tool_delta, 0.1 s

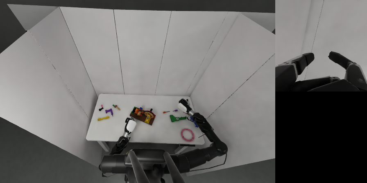R 473 897 653, 46 -3 89, -85 27 45, 26, tips -8 126 177, -6 174 177, -9 119 109, -35 125 113, -59 129 105. L -60 1048 505, -26 55 79, 71 -45 54, 34, tips 8 121 181, 8 178 179, 12 121 112, 39 124 115, 64 129 106. Camera 1200, 1 77 64, 100 -1 0

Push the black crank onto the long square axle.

R500500500500500500503t500500500i500500500m500500500r500500500 L546471516521495469507t500500500i500500500
